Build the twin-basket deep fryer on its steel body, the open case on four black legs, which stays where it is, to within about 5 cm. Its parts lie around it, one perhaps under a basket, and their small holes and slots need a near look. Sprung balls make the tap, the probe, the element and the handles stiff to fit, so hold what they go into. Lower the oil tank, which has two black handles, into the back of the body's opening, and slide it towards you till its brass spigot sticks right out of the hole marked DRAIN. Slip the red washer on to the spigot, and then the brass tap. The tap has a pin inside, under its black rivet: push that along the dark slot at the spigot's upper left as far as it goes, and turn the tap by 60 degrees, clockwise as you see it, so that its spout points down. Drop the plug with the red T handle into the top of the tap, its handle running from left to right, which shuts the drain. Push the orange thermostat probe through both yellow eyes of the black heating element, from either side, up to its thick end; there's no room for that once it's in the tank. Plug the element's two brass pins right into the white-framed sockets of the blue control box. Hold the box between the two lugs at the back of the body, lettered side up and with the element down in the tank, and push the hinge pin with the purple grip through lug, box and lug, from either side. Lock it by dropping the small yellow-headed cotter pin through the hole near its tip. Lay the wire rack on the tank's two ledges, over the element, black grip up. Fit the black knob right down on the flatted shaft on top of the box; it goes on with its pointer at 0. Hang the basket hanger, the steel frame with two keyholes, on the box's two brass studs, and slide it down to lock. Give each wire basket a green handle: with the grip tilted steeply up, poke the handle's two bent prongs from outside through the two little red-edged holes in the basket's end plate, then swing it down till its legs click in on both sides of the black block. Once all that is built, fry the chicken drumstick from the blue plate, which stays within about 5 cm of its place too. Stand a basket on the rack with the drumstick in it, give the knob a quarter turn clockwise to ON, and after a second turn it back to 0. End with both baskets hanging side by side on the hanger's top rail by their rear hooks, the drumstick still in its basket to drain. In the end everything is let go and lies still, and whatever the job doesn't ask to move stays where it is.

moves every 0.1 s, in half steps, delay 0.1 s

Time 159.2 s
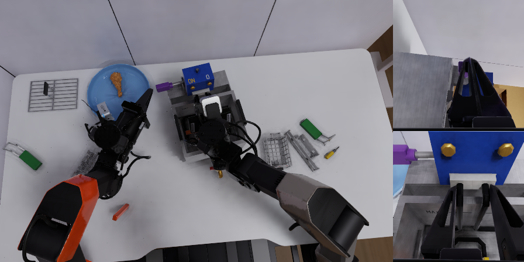C574 R504672322476532592597500525033 L472672327541510591496401512000

L527506509
L529502508
L529502508
L529502508
L529502508
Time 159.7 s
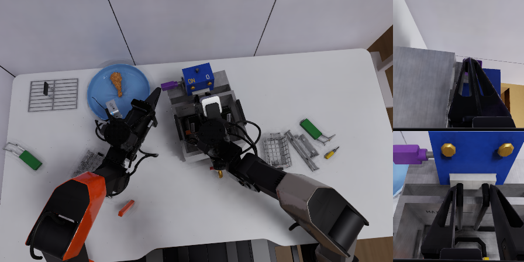C574 R504672322476532592597500525033 L478672328541510591497401513000

L524502503
L522502501
L516502500
L514502500
L514502498
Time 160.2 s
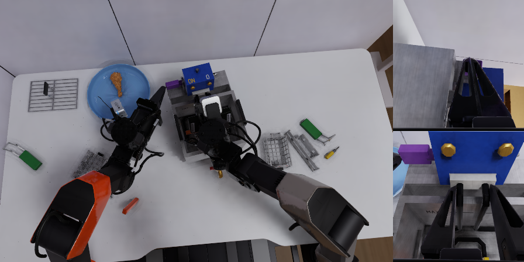C574 R504672322476532592597500525033 L479672329539510591497401513000

L514502498
L514502498
L514502498
L514502500
L512502497
L512502497
L512502497
R500504500 L481500490
R500506500 L450498482
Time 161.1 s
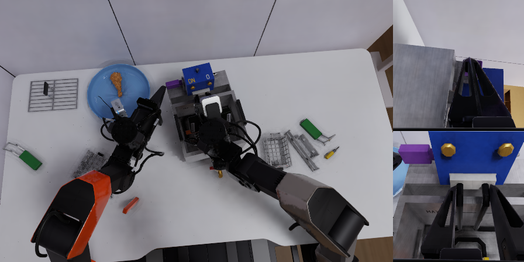C574 R504672322476532592597500525033 L480672329541510591497401512000

R500506500500500500514 L444496483
R500504498500500500514 L444496493502494500500
R505494476500500500511 L468500498
R510492451 L482502500
R511474441 L486500500
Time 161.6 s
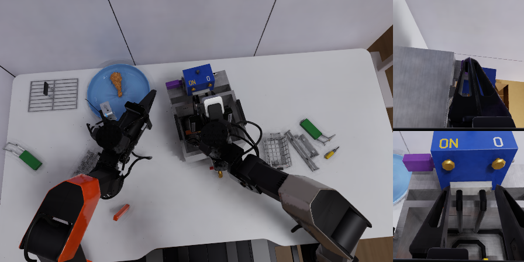C574 R505668319477529593597503524045 L473672326543509590497401512000

R511458441 L488500501
R511464457 L488498501
R506480470 L488498503
R504498484 L490498503
R503514492497500496500 L494500501
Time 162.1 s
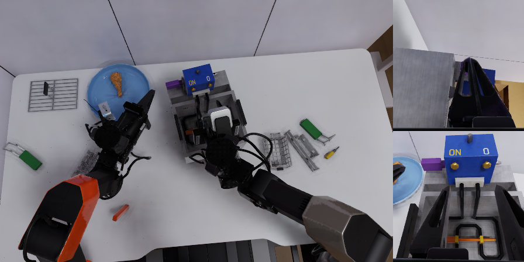C574 R507657311475528593597504525045 L472672326542509590497401512000

R502522496497500496500
R500522496495500493500
R500524496495500493500
R500524498495500493500
R500516498
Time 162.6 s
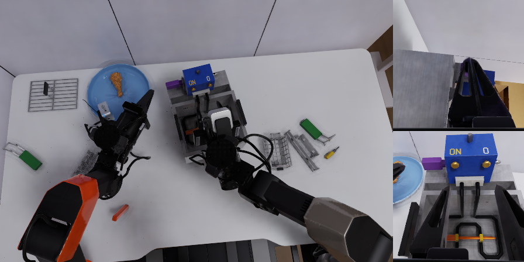C574 R507658310476529593597503524045 L472672326542509590497401512000

R500512498
R500508500
R500506500
hold
hold
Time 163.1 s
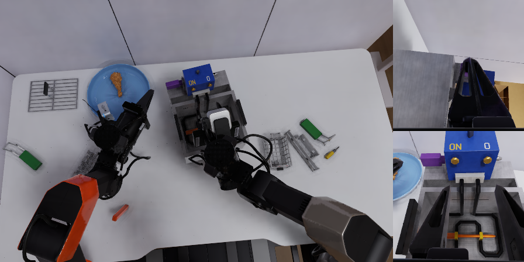C574 R507660310476530592597502524045 L472672326542509590497401512000

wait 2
R552498472494478481500 L449496504499502528540
R604498444488456462500 L396490507499504554540
R645478433487452460500 L359476513501500561534
R651452434492454467500 L357468515503500561514
R651450434494456469500 L361482513500500563500
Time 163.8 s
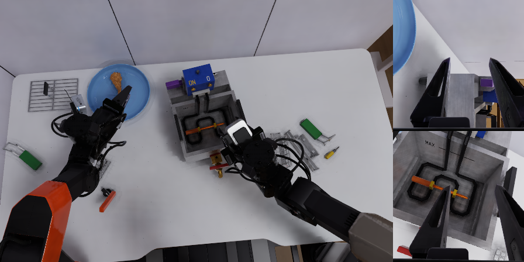C574 R526664297457553573577479560045 L450672327537529588541410512044

R649456434492456467500 L363490516501500561500
R644468443492456465500 L363508514499502560500
R641476455494460465500 L363522516498502562500
R632504474490460463500 L363542514497500560500
R624526491487460460500 L365556514495500560500
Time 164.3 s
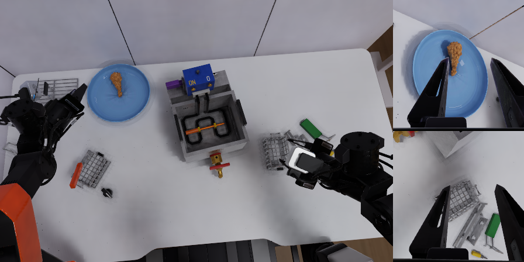C574 R558662281451575544528465590045 L417675330518545587585448509044

R616552510483462458500 L368564512497500560500
R608570521481462457500 L370564512497500558500
R599584528479458457500 L392556509498500546500
R595590530479456459500 L412544507498500536500
R593592531479454459500 L445528507499500524500
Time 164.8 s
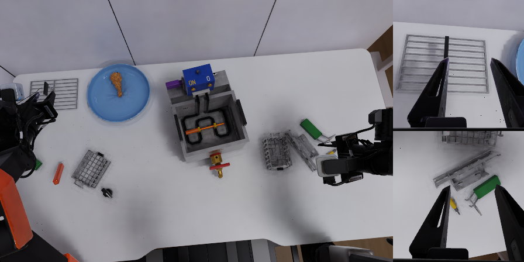C574 R581675283471593520479473594045 L390688331498551586599490508044

R593594531479454457500 L465516506500500514500
R573578525482464468500 L485506504501500506500
R554564519487472476500 L493502505
R535542512492482485500 L500500504
R521526507495488491500
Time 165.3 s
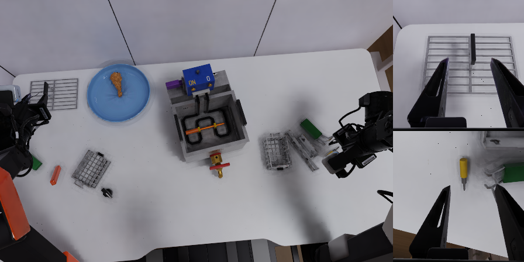C574 R600694288498600500443499582045 L384691332493550586600500508044

R511512505499494496500
R506504503
hold
hold
hold
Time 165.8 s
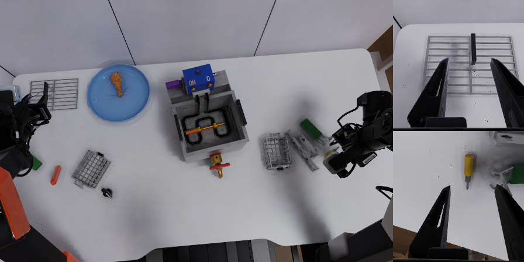C574 R601695288500600500441500581045 L384691332493550586600500508044

hold
hold
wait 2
R498524500500498500481 L506514517500502500480
R496548498500498500481 L512526534500504500480
R497556492498498500490 L515536538498504498489
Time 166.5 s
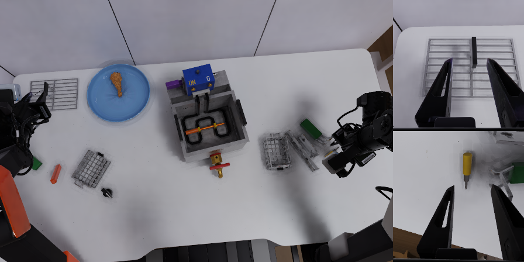C574 R601699289500600501440499580028 L384692335494550587600500507026

R497554492 L512534536
R497544496 L507522529
R497536496 L505516525
R496524498 L504510517
R496518498 L503508512
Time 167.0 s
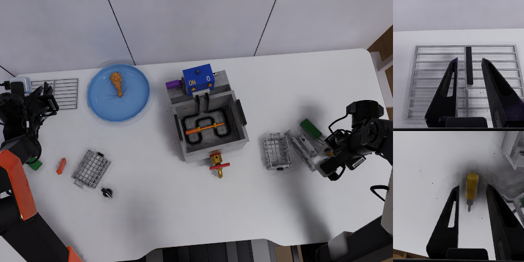C574 R601708288500600501440500580027 L386698341495550586600500506025

R498510500 L501504506
R498504500 L502502502
R498502500498500500473 L504502500498500500475
R498502500498500500473 L504502500498500500475
R498502500500500502486 L504502500500502500489
